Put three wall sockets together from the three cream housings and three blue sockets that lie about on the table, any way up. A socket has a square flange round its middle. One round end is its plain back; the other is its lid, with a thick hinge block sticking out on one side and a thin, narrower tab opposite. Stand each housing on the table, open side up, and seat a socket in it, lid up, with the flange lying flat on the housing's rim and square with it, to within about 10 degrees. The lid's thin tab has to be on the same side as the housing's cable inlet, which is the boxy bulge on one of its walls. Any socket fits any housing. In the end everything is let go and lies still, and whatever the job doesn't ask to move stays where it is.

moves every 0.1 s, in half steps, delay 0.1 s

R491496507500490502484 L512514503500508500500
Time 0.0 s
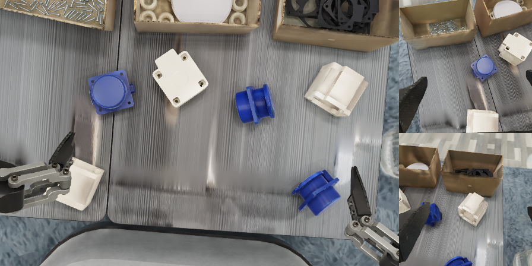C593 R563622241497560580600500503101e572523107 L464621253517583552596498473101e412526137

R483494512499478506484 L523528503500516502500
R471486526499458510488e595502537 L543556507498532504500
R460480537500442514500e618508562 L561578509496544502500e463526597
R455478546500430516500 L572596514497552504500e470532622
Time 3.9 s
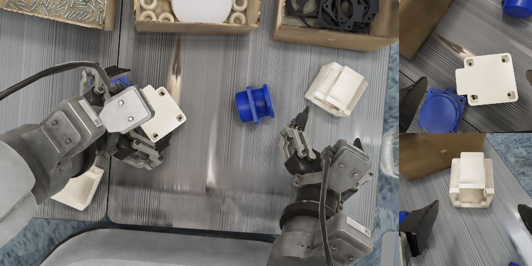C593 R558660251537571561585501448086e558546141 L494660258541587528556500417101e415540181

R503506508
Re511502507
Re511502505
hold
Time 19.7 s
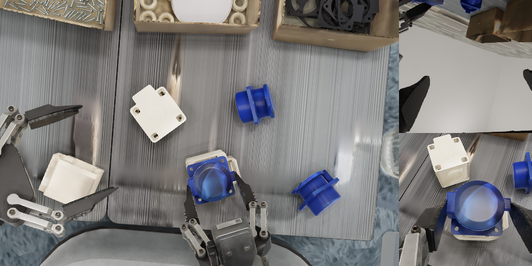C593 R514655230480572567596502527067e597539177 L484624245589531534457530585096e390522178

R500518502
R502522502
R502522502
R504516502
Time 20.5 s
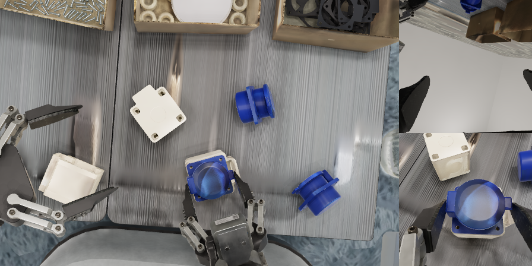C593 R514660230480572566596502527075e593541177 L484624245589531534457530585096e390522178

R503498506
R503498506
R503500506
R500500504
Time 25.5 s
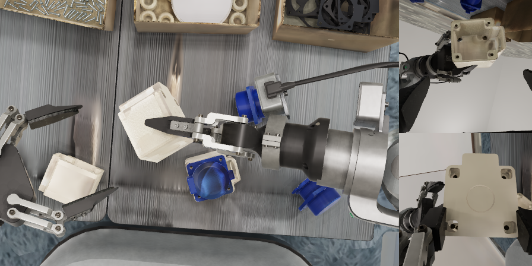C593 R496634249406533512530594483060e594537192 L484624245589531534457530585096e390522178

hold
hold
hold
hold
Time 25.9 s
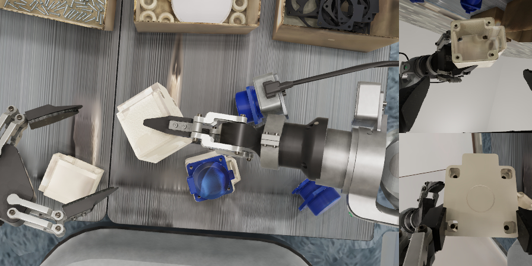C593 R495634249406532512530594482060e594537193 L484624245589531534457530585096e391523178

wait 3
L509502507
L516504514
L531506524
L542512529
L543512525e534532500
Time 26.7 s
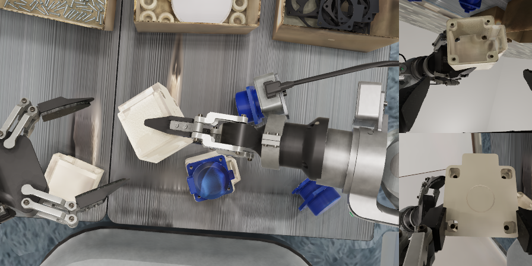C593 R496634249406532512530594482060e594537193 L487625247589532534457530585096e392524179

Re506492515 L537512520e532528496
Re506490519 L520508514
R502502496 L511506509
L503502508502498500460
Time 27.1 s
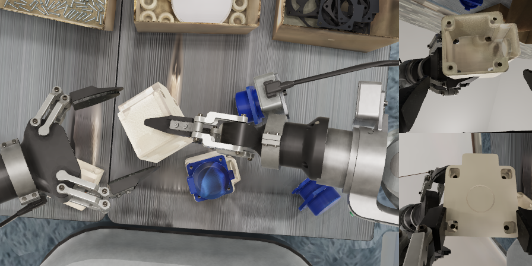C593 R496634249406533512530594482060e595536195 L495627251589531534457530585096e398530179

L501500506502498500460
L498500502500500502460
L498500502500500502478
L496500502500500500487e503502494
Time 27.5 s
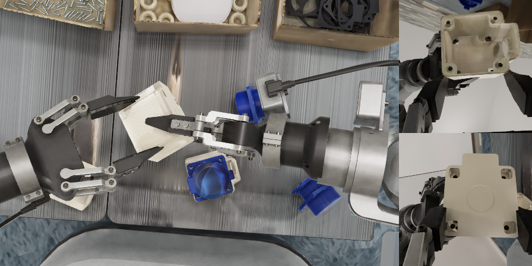C593 R496634249406532512530594482060e595536195 L496627251589531534457529585060e399530179

L496502502500500500487
R500500498500500500517 L496502502500498500487
R500500498500500500517 L497500504
R510496499500500500514e514488512 L496504502490492499490
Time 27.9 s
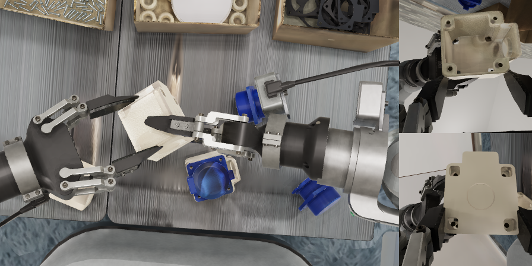C593 R496634249406532512530594482062e595536195 L496627251589531534457529585060e399530179

R522492497500500500505e524484511 L498506500482486498490
R547490490503498496500 L500510500465472496490
R565486488503496494500 L498514502449462492490
R582496474509486477500 L500516500441454491490
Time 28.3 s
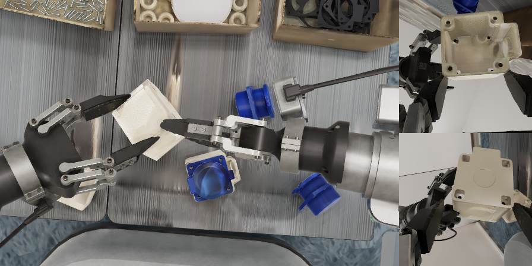C593 R503633247407534512532593483076e601531196 L494631253583538541444546569060e399530175

R589506467516480464500 L498520504435450492490
R589514455522470451500 L504522500434448488490
R590528443525462441500 L501524506434448490490
R588526441527458438500 L500530504434448490490
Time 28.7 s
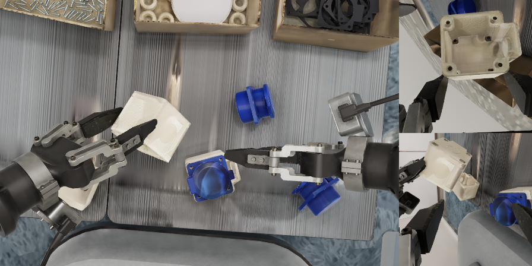C593 R524638239422562502562578502076e617520194 L491638253568557546431571514060e401531168

R585526439527458436500 L499528512436446489490
R583528440527458436500 L499534510435446492490
R581528438527458436500 L495536513435446492490
R575530441523462443500 L496540517434446490490
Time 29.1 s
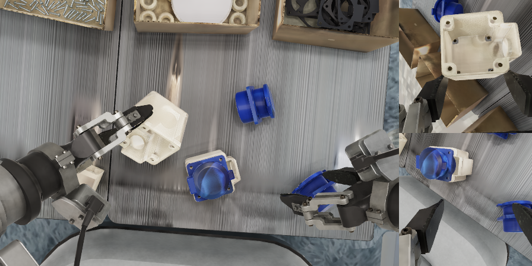C593 R546647227462592500586535538076e626510192 L490647252554576536442565451060e411536164

R566532444520466449500 L492546519435446492490
R545534456514478464500 L490552519435446494490
R522532465508486479500 L490554519435446494490e559528575
R512526486503492490500 L490550517445452494490e542518580
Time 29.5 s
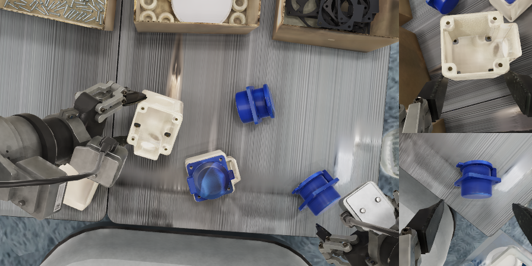C593 R559653219492599507582503557076e625511192 L489655253549585518468536412060e425544168

R505520495e488506518 L488548514453462496490
R502510504e492500519 L497534506467474496490
R502502504 L497520508482482498490
R502500504 L500508504492492499490
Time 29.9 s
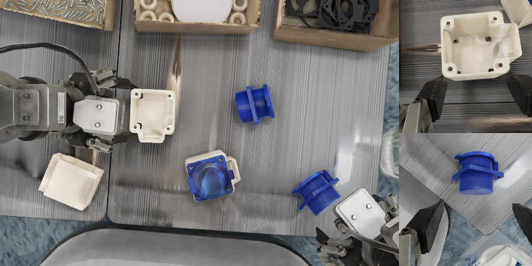C593 R560657217496600508580498560076e623513194 L487664255550587501497503400060e433547183

L502504500e495498509
L504500502e493498505
hold
hold
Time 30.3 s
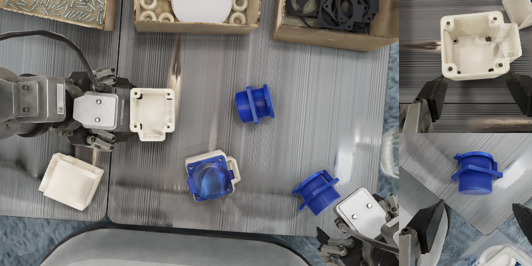C593 R560657217496600508580498560076e623513194 L487665255550587499499500400060e433546185

L500500504
L500500504
hold
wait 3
L500506502502500500507
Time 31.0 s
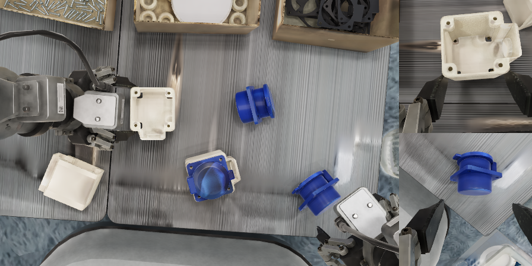C593 R560657217496600508580498560076e623513194 L487665255550587500499500400060e433546185

L500510502
L502518500502500500500
L502522502504500500500
L502522500e492496517
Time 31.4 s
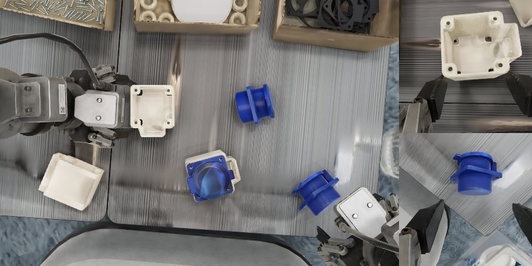C593 R560657217496600508580498560076e623513194 L487667256550587502500502400060e433547186

L500520498e490496519
L496514497
L498508496
L500504498502500500517
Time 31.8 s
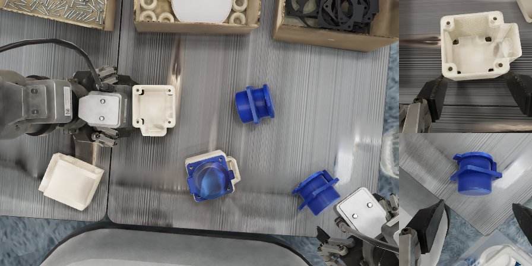C593 R560657217496600508580498560076e623513194 L487671256550587502500503400060e433546189

L502502498502500500517
L501502494500502498513
L501502494e491496505
L500502496e491496505
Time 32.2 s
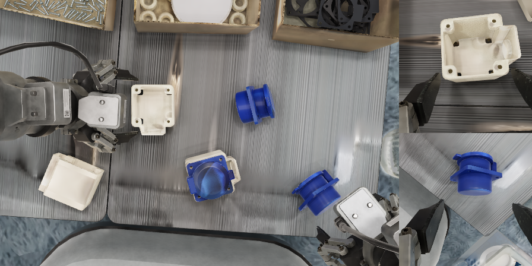C593 R560657217496600508580498560076e623513194 L488671256551586503500504400076e433546189

L496502498
hold
hold
hold
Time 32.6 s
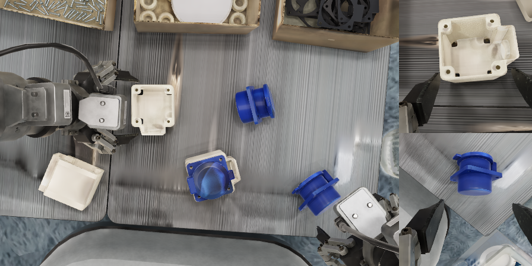C593 R560657217496600508580498560076e623513194 L488671256551586503499504400076e432546190

hold
hold
hold
R498510500 L494488501
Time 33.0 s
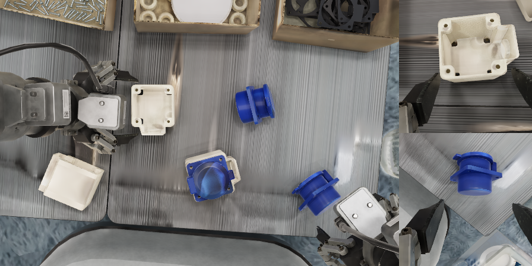C593 R560657217496600508580498560076e623513194 L488671256551586503499504400076e431546189

R498520502 L490476499
R498538502 L485448496512508503500
R500552502500500498500 L487426493525516505500
R502550500 L501400492543530505500
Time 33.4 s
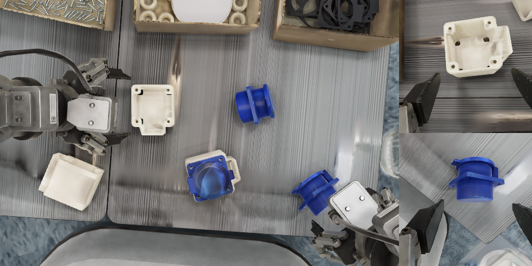C593 R559662219496599509580498560076e620516195 L485664256549587506496509401076e425544184

R504542498 L519382490557542505500e404454421
R506528497 L532376480563552501500e400444437
R503518496 L537378475562560497500
R503510494500498498460 L539392473555564489500
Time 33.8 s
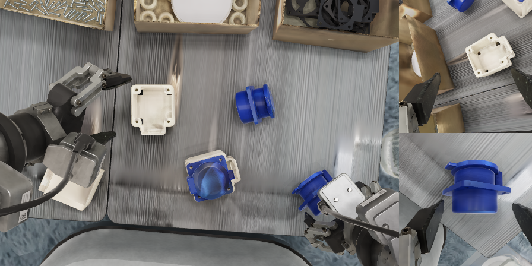C593 R559669220497600509580497559076e616520197 L486642256552581526466547419076e408536171

R501504494500498498460 L539402475546568482500
R501502494498500500468e497498510 L536428478532564478500
R499502494498500500485e497496512 L535446486519560478500
R499492494500498500485 L532476494508542483500e484488588
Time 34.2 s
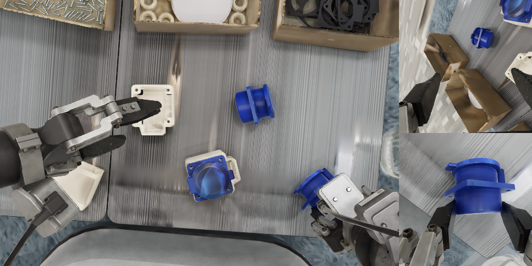C593 R560670220497600509580497559049e615520197 L495623251574564518446574460076e396527175

R497482494500498500485 L527498503503526488500e494492585
R483462506505492509490 L518512496500516496500
R465448524512486519490 L512514499
R440438541524476531490 L508508497e493490527
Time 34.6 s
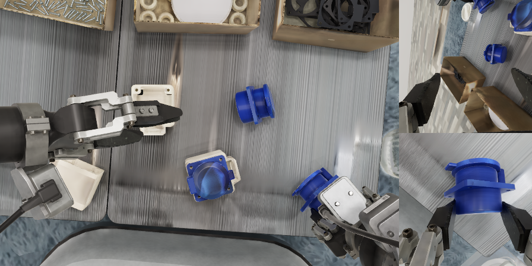C593 R557665221493599512578498563049e618517198 L500622251581558506446579471076e395526188

R416432552531466541490 L504504498e486480532
R408432557534460546490 L496504498
R405432564536460550490
R415438567538460548490e492508501
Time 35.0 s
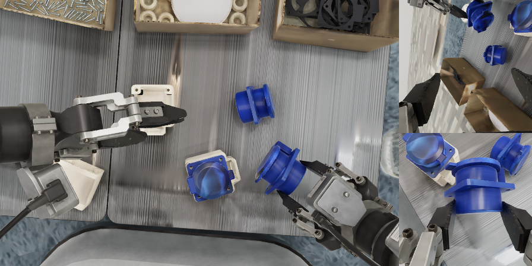C593 R541652231462589527562503579049e622511198 L501622250581558505445578471076e394524192

R417442566538460546490e477526507 Le487482528
R429452561533468538490 Le486478534
R442462555528472533490 L498502496
R466476536519482522490
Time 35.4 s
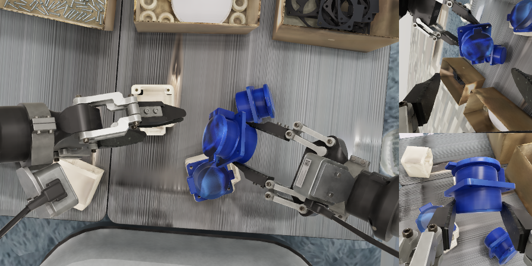C593 R522638244427561531537496593049e618515200 L501622250581559505445578471076e392522195

R485490526511490511490
R495498509504496503490e493512493 Le491484523
R498500504e499508488 Le491484523
hold
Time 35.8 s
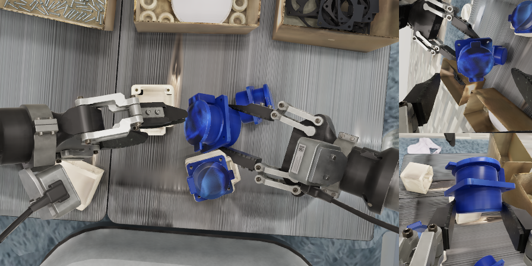C593 R516635249418549529528490596049e613519202 L501622250581558505445578471076e392521197

hold
hold
hold
hold
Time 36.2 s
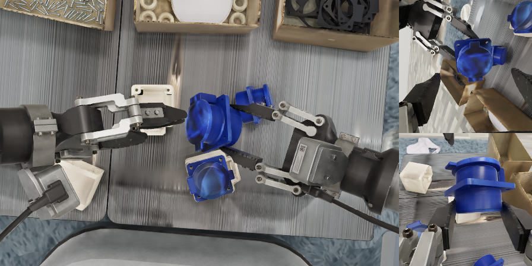C593 R516635249418549529528491595049e613520201 L501622250581558505445578471076e391520198

hold
hold
hold
L502508502504496498500
L504516503505492495500
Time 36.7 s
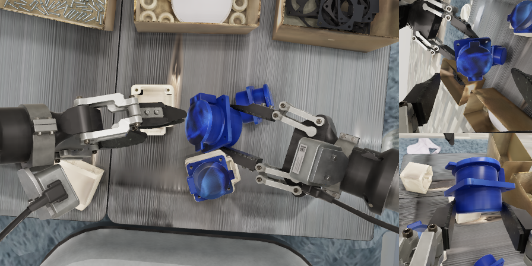C593 R516635249418549529528491595049e613520201 L501622251581558506446579471076e392521198

L520534498505492495500
L534542500505492495500
Re500508486 L542538499e534526514
Re502508482 L538534499e531520522
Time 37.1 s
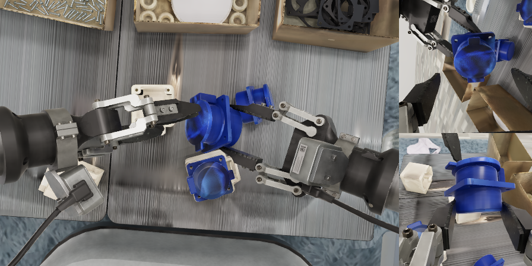C593 R516635249418549529528491595049e614520201 L505627252583555513450582472076e395524196

L525520503
L514512502
L504508500500500500461
L504504500500500500461
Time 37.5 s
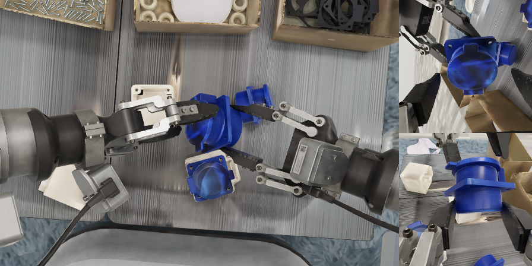C593 R516635249418549529528491595049e614520199 L510631252583555514450582472076e399527199

L502502500500500500471
Re500508486 L498504500500500502486e499496508
R498498500500500502517e500508486 L498504500500500502485e499496510
R498498500500500502517 L498504498500500502485
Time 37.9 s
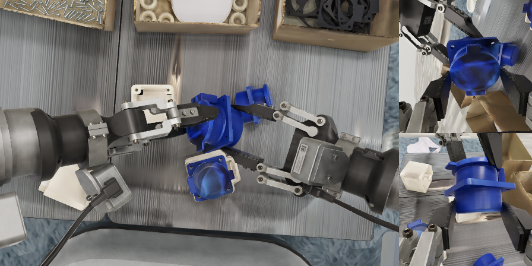C593 R517635249418550529528491596049e614521198 L511631252583554514451582472053e399527200

R508494497500500500514 L490510501501502512490
R523492493500500498505 L484512504505504524490
R536484494488500497500 L473514513511508543490
R538478495477500495500e532472484 L468518516517514560490
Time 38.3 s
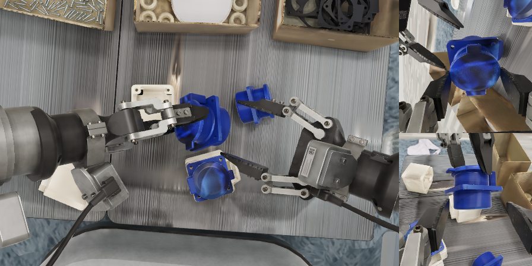C593 R519633248418550528528493596065e616519197 L506636253574566514438574475053e399526201

R526478513459500491521e525470505 L466518518520518570490
R511478527440500489521 L466520518521518576490
R497476545430500486514 L474522515519516572490
R494484553421500483500 L477524511518516566490
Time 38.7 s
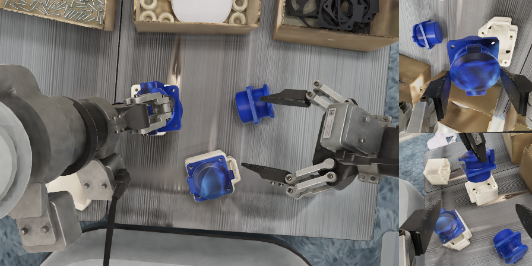C593 R524631247421561511529521594082e620514199 L495642257535592518408538489053e401526206

R490492552428500484500 L483530508512512547490
R496500551436502484500e395524585 L488534503508508531490
R500512530452504488500e406528558 L486528504504502518490
R497516527469506492500 L498520498
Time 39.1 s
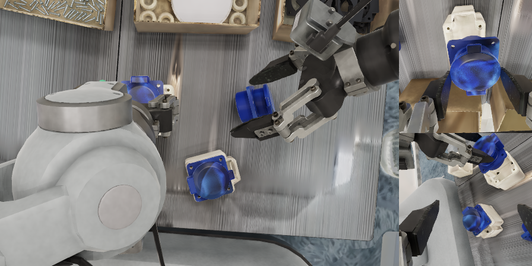C593 R520628255429565471532566568085e602516219 L491648259501597526400501499053e415533213

R501518508483504494500 L498508500
R498516504
R502508498 L504500498
R499504494 L504500498
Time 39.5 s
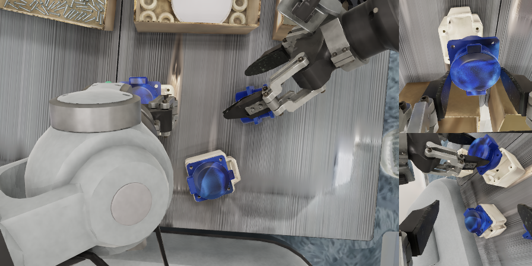C593 R519631257431564466536571561085e593518224 L490650259499597526400499499053e417534213

R499502494 L504500498
R499502494 L504498500
R499502494
R500500496
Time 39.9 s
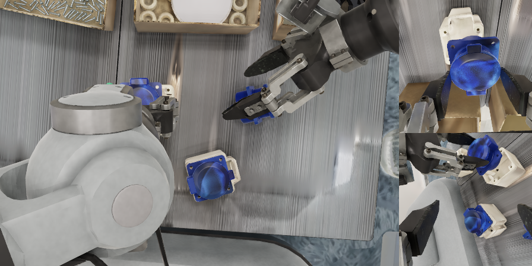C593 R519631257431564466536571561085e593518224 L490650259499597526400500499053e417533213

hold
hold
hold
hold
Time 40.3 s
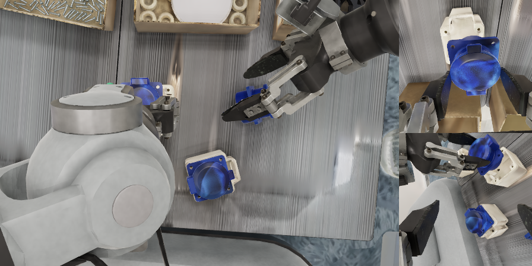C593 R519631257431564466536571560085e593519224 L490650259500597526400500499053e417533213

hold
L506504499500502498507
L510508499
L512512499
L514516498
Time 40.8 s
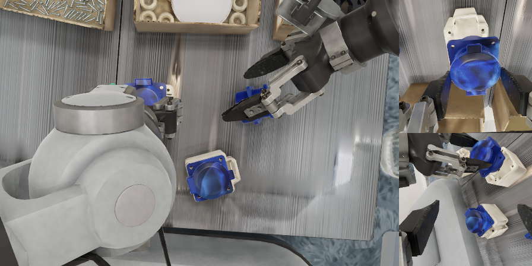C593 R519631257431564466536571560085e593519224 L492650259501597526400501500053e417534213

L508516499
L500514500
L496512500
L498512498
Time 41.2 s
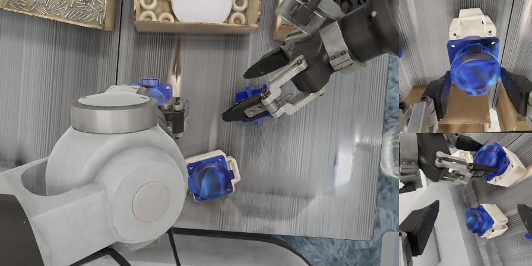C593 R519631257431564466536571560085e593519224 L494653259501597526400501500053e420535213

L498516498
L498522496
L498524496
L496526497
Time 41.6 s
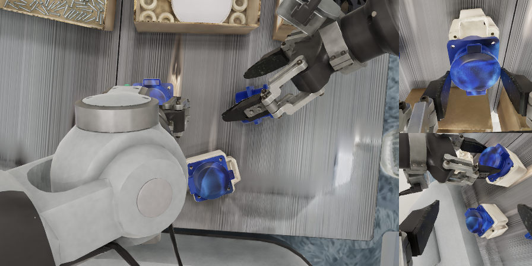C593 R519631257431564466536571560085e593519224 L494656259501597526400501500053e421536213

L498520498
L496514497
L498508496500500500516
L498506496500500500516
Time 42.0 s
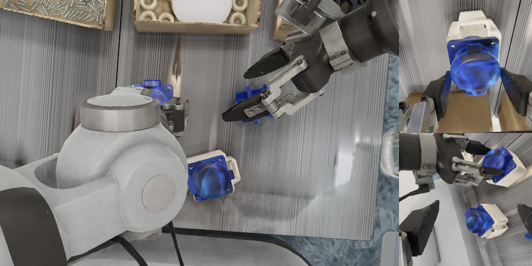C593 R519631257431564466536571560085e593519224 L494659259501597526400501500055e423536213

L498504496500500500512
L498502498
L498502496
L498502496
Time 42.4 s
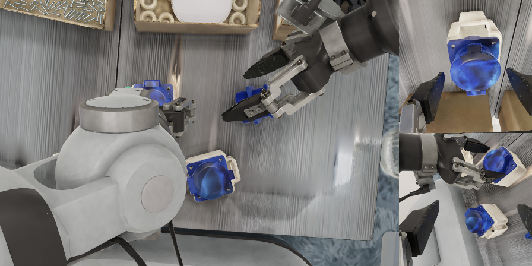C593 R519631257431564466536571560085e593519224 L494659259501596526400501500068e423536213

hold
hold
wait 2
R506496503 L498490496
R513490505 L497480494
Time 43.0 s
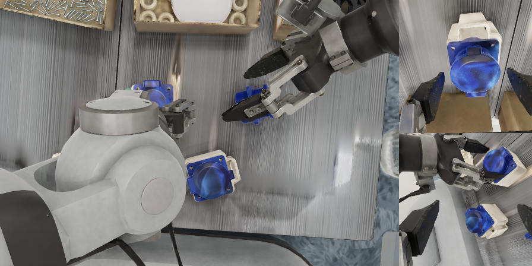C593 R519631257431563466536572560085e593518224 L494659258501597526400501500068e422536213

R520482512 L485468478496506500500
R522476514 L473460463492512501500
R518480512 L449466442486520504529
R513486507 L437472427482528502529
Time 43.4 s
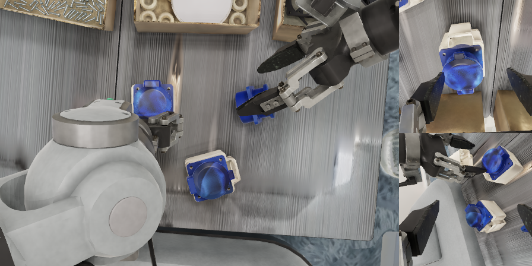C593 R523628259431564466536572560085e595517224 L489654253501598522400500506072e415533212

R504492502 L424478418480532504521
L420480417480534504506
L430488422482530502500
L434494433484526504500
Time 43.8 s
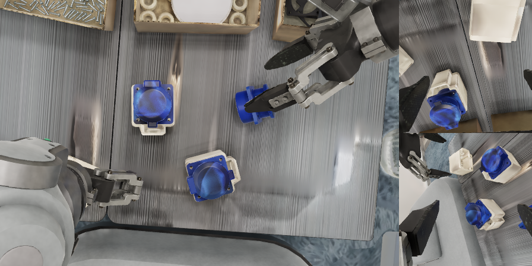C593 R524627259431564466536571560085e597516224 L473650236502600508404499528097e401524211

L456504455488520503500
L473512473494512501500
L489514489
Re497492510 L492514497e505494522
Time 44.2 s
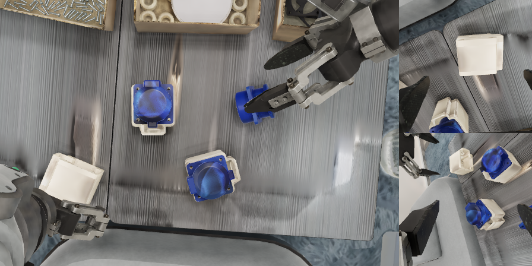C593 R524626259431564466536571560085e597515224 L465651227501600501408501540097e396520211

Re497492510 L500508500e507494521
L500502504
hold
hold
